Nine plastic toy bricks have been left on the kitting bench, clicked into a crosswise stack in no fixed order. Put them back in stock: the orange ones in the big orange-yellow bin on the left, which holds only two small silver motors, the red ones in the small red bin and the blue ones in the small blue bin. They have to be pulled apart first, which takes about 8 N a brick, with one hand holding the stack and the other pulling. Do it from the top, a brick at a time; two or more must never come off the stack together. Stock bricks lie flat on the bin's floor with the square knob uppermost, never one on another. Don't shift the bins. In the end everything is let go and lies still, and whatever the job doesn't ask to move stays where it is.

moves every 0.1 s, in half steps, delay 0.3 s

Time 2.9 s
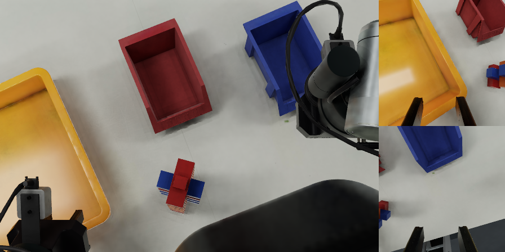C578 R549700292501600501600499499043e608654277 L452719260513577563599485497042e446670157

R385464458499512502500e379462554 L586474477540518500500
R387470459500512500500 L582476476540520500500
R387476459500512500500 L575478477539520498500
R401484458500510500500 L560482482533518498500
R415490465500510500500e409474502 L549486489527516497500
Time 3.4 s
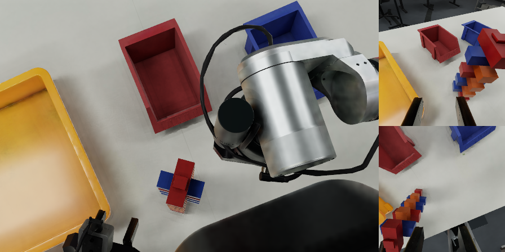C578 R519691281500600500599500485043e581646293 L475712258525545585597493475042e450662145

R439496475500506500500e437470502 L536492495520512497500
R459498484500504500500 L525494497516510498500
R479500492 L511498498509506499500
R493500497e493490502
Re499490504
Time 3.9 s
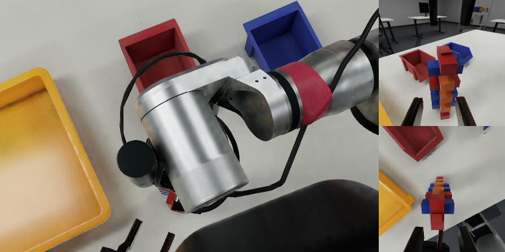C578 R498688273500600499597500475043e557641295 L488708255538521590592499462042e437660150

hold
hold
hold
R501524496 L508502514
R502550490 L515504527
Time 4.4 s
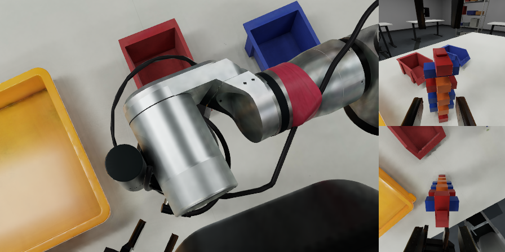C578 R496688272500600499597500475043e555640295 L489708254539519590592500460042e435661152

R502560488 L515502529
R501556492e503494503 L510502523
R501540496e501478509 L509502516
R504522506 L506502513
R501512503 L502502507
R500508500 L500500504
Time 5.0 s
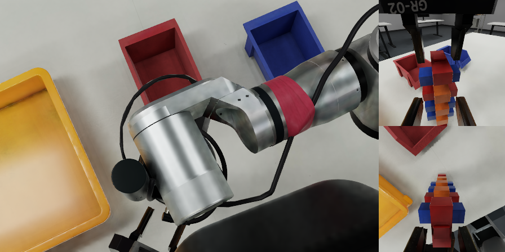C578 R496700270499600498597500475043e556642294 L492709259540519590592499460042e438665155

R501504498500500500466e498484506
R501502498500498500466e498484506
R500498504503498499481
R500500500500500500484
R500500500500500500484
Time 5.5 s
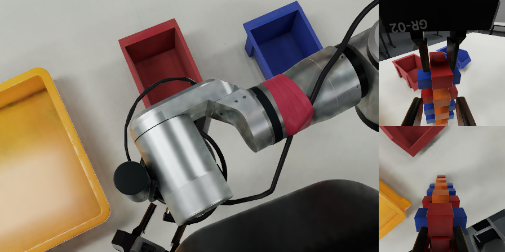C578 R496703270500600499597500475027e556640295 L492709261540519590592499460042e439666155

R500500500500500500484
R500498500500488500490
R500498500500476500490
R500498500500450500490
R500498500500428500490
R499498502500424500490
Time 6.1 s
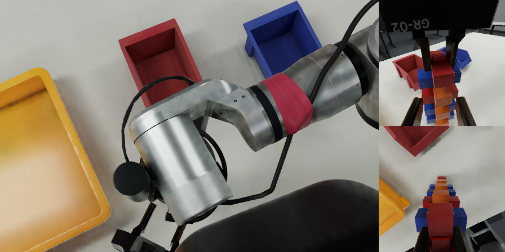C578 R496702270500600499598500481026e556638296 L492709261539519590592500460042e439666155

R499500502500424500490
R499500502502424501490
R501498503502424501490
R501498503500424500490 L502500505
R499498502500424500490 L505500510
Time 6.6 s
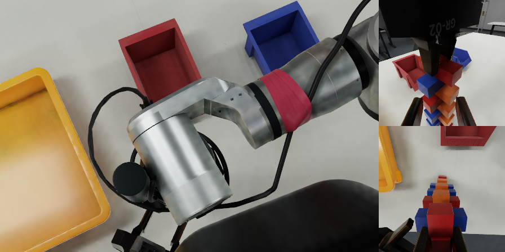C578 R497702270500600499588500548026e555635297 L492709261539519590592500460042e439666155

R499498502500446500490 L506500517
R499500502500468500490e501504498 L507502520
R499500502502486501490e501508498 L509502521
L509502521
L505500515498498499495
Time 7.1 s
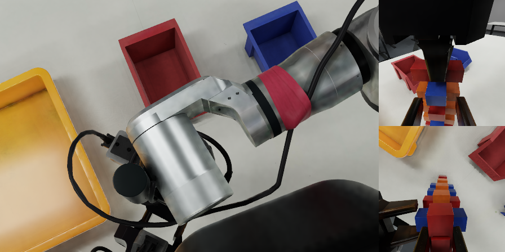C578 R497702271501600500543500590026e554632297 L494709263540519590592500460042e441668156

L500500506500498500495
L500502500500500500469
L501504498498500499471
L501502498498500499483
L501502496500500500484
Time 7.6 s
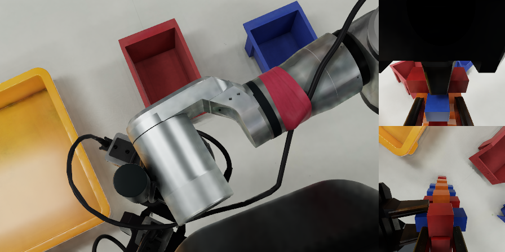C578 R497702271501600500540500592026e555633297 L495709267539519590592500460032e443670158

L501502496500500500484
hold
hold
R500498500
hold
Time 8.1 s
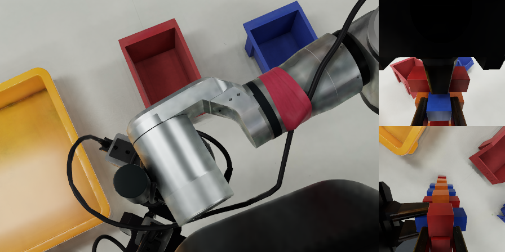C578 R497702271501600500540499592026e555633297 L495709267539519590592500461026e443670158

R500492500
R500488500
R497482501
R497480501
R503486503
R505490504
R503496503
R504500501
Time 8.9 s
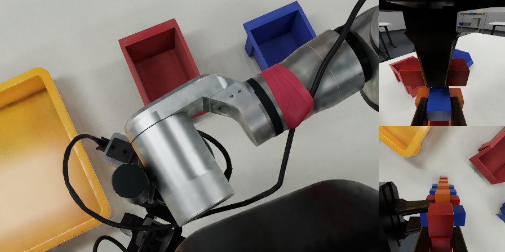C578 R496699271500600500540500592026e555631297 L495709267539519590592500460026e443670158

R506500502
R506500502
R505502504
R503502503
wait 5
R498488521503492499490 L499500502500500500517
R494474543506484500490 L499500502500500500517
R486490580513474505490 L500500500500500500512
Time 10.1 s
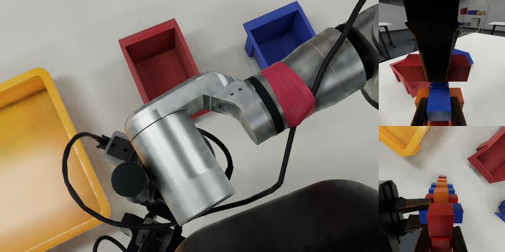C578 R497698271500600500540500592026e555630298 L495709267539519590592500460026e443670158

R482512604518464505490
R484540609520464503490
R482558604520464503490
R484564603519464501490 L494498487
R482560602521464502490e499536491 L487498472
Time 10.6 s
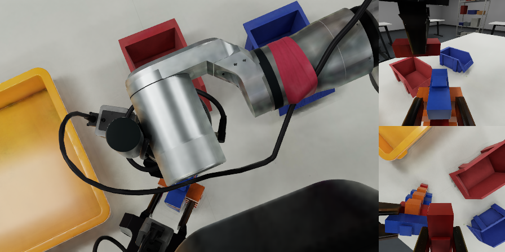C578 R494698289497599511516490598026e557628299 L495709267539519590592500460041e443670158

R483560601522464500490e494540489 L486508465
R483564594520466497490 L488516465
R486556582519472496490 L491526477
R489548569514476497490 L497530490
R492532550510482497490 L500516500
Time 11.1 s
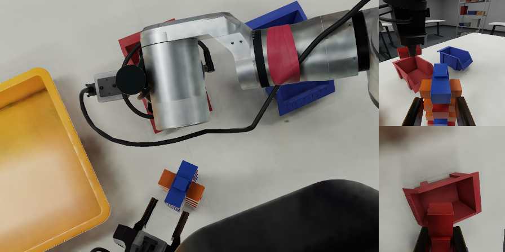C578 R488713318489595528480470593026e556634297 L492710262539519590592500461041e440667156

R495522535507488498490
R495512513504494500490
R502508501
R501504498
hold
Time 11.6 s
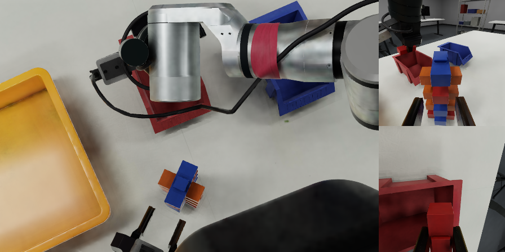C578 R485721333485592536463461584026e552638295 L491714260539520590592500460041e439667157

hold
R499502497
R499502497
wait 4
R502526501498500499490
R504552501
R505570498496500499490
R503576497
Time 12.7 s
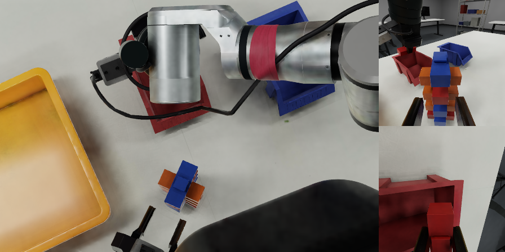C578 R485723333485592536463461584026e551639294 L492714260539519590592500460041e439667157

R501568496
R502556494
R500536496
R501524496
R498512499
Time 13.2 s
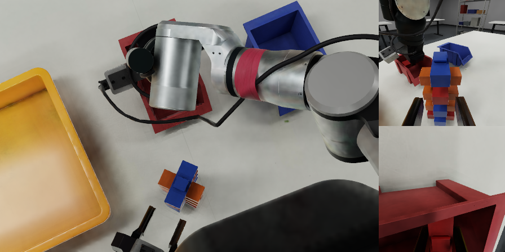C578 R486739334485592535463462585026e545648287 L492714260539519590592500460041e439667157

R500508500
R498502499500500500514
R501500498500500500507
hold
hold
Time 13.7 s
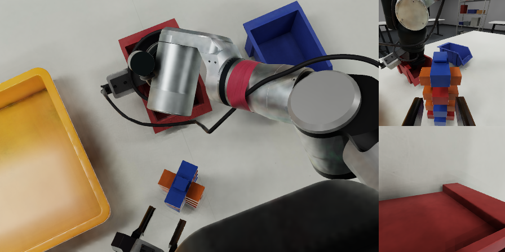C578 R486744333485593535463462585027e541651283 L492714260539519590592500460041e439667157

hold
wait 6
R497482501 L503500499500494500500
R497464503 L505500498500488500500
R495432507 L501500496498492499500
R499412504 L499500497
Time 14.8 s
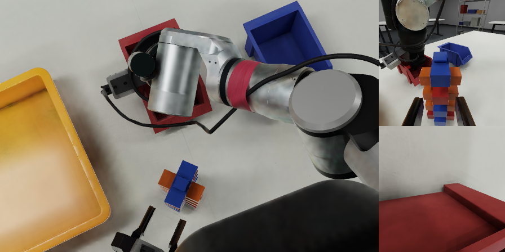C578 R486744333486593535463463585033e542650284 L492714260538519590592500461041e439667157

R502410479493526508509
R504418455485552516509
R506432434481570521505
R511444425477582521500
R510452418476584519500e530520501
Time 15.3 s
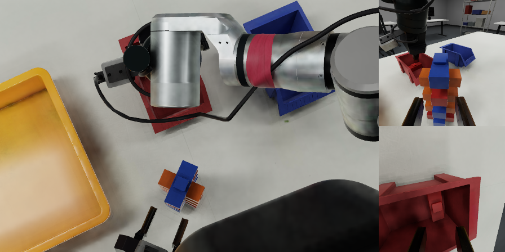C578 R488726329488594532478466591038e551642293 L492714260535519592594500465041e443668154

R512454417478586517500e524530494
R510456412478588517500
R511456414478588513500
R512454417479588509500
R511450414482588508500
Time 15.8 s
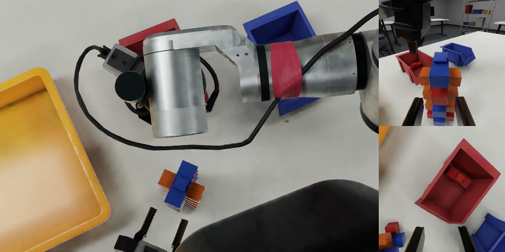C578 R491713307493598521557486581041e558643295 L492714260534519592594500465041e443667154

R509454414483588506500
R509460414483588504500
R507474421486576503500e486510491
R502486428489566502500e489504496
R502494449494546500500
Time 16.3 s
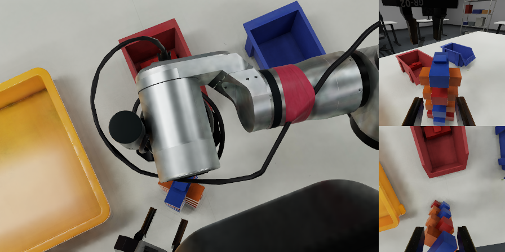C578 R495701285499600508600500508041e558647292 L492714260534519592594500465041e443667154

R499498463493528502500
R501500481496516500500
R498498495e499486508
R496498499e500484511
R499498504
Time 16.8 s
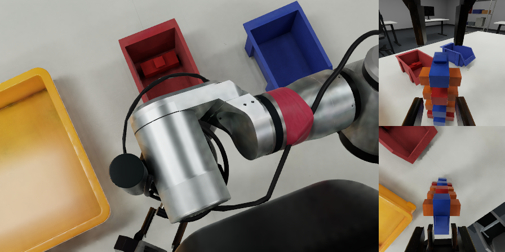C578 R496698271500600500592500461041e556650290 L492714260534519592594500465041e443667154

hold
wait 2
R498518499 L501502503
R500538500 L503504503
R504544500e508492507 L504504506
R503536499e506482513 L504502506
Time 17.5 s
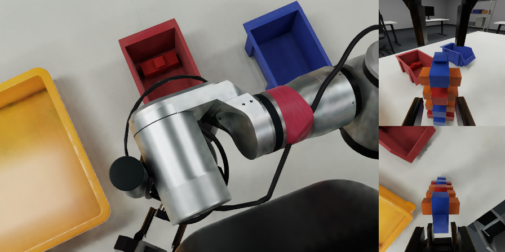C578 R496699271500600500592500460041e556649291 L492714260534519592594500465041e443667154

R502522505 L505500504
R502516501 L505500504
R502510501 L503500503
R503508499e499474515 L503500503
R502506501500498500468e499472515
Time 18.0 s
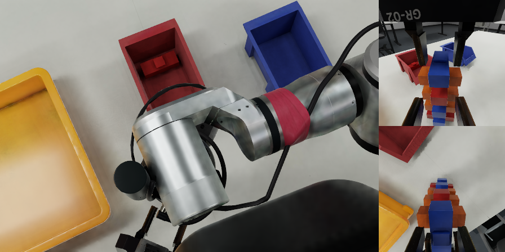C578 R496707270500600499592500460041e557648292 L493715260534520592594499465041e444668155

R502500507503498499468
R502500501500500500482
R502502501500500500484
R502502501500500500484
R500500500500500500484
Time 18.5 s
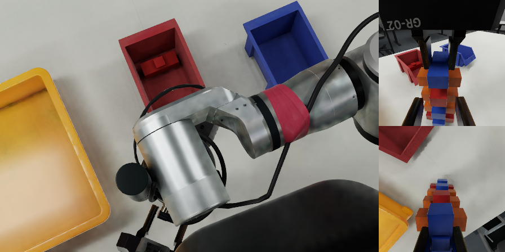C578 R496708270500600499592500461026e557645293 L493715261534520592594499465041e444668155

R500500500500512500490
R500498500500526500490
R500498500500554500490
R501500498500578500490e501504498
R500500496499582502490e501504498
R498500499500580500490
R498500499498580499490
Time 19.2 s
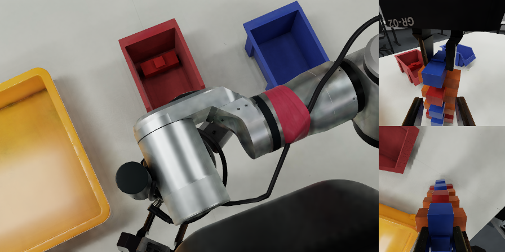C578 R496708271500600500574500433026e557647292 L493715261534519592594500465041e444669155

R499500497499582502490
R499500497499584502490e501504498 L502500505
R500500496497582501490e500500500 L503500510
R500500500500556500490 L504500517
R500500500500534500490 L505500521
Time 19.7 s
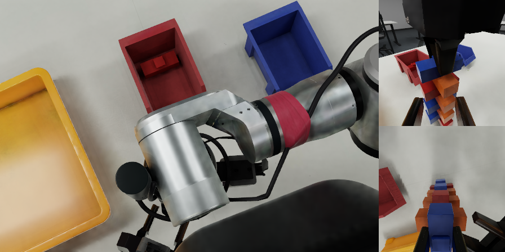C578 R495708271499600500503500400026e558650291 L493715261534520592594500465041e445669155

R498500499500516500490 L506498524
Re497474514 L506498524
Re495468518 L502500516500500500496
L500500506
L497500501500498500469
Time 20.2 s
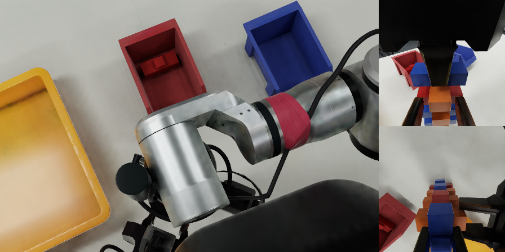C578 R495708271499600500465500406026e558650290 L495715265535520592594500465041e447671157

L497500501500498500471
L498500499500500500484
L498500499500500500484
L498500499500500500484
hold
